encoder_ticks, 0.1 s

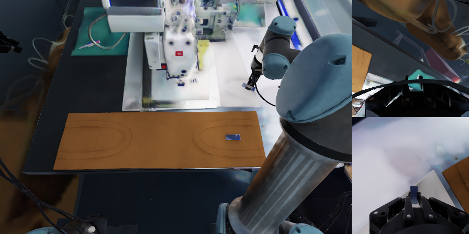R joints 74 -64 105 -131 -90 -75, 598 -339 26, 0 0 -100, -86 52 0, 21. L joints 115 -56 75 -115 -125 78, 671 599 188, 33 -47 -82, 82 58 0, 36. Camera 69 0 753, 46 -1 -89, -1 -100 1
2888,1319,3238,563,1024,1198,21,3357,1407,2898,739,631,2934,36

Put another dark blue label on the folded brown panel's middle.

2890,1309,3230,581,1024,1200,17,3357,1407,2898,739,631,2934,36
